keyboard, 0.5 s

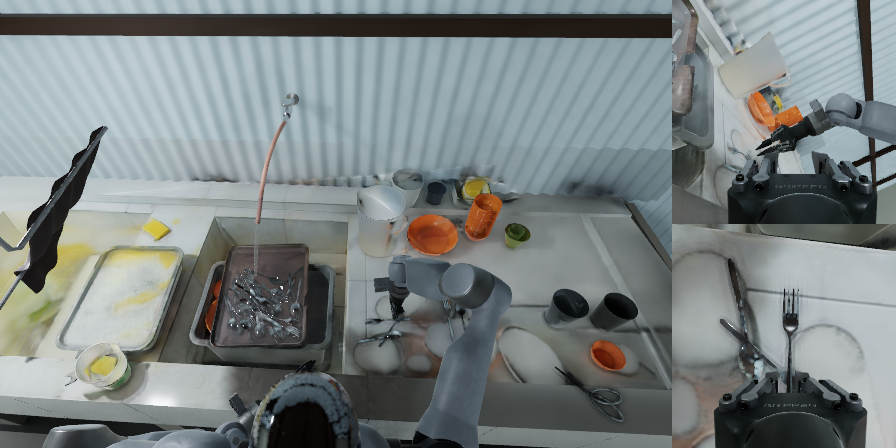R 192 1236 604, 0 100 -1, -6 1 100, 19. L -99 1090 379, 70 1 72, 33 -89 -31, 41. Camera 1296, -1 76 65, 100 2 0

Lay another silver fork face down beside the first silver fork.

R> a4 L> k7 l7
